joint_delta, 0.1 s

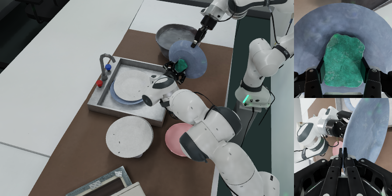R joints 16 -54 -18 -156 35 127 0, 378 -294 323, 36 69 -63, -8 -65 -75, 5. L joints -18 37 -37 -96 -85 129 -22, 426 -257 194, -29 -95 -12, 82 -31 48, 56. Camera 301 799 1192, 19 -60 -77, -96 -29 0

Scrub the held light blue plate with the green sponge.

R499503501502500503501495 L506509511493519486507461
